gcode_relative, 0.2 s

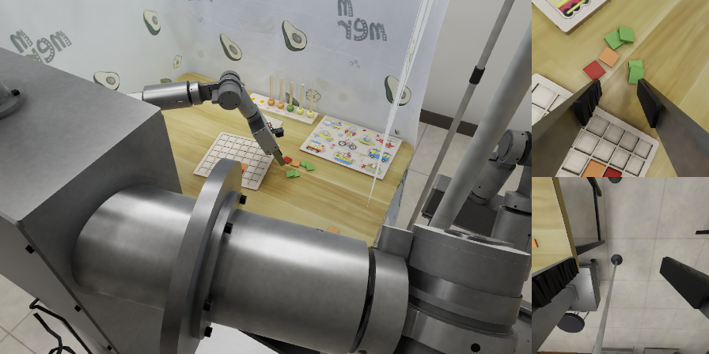R 422 -525 160, 4 2 -100, 0 -100 -2, 96. L 584 -10 49, 16 -45 -88, -74 -64 20, 42. Camera -205 -416 890, 60 35 -72, 50 -87 -1

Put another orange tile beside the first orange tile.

T2 G91 G1 X8.5 Y-8.4 Z-0.3 A-3.5 B-3.0 C-5.9 S42.0
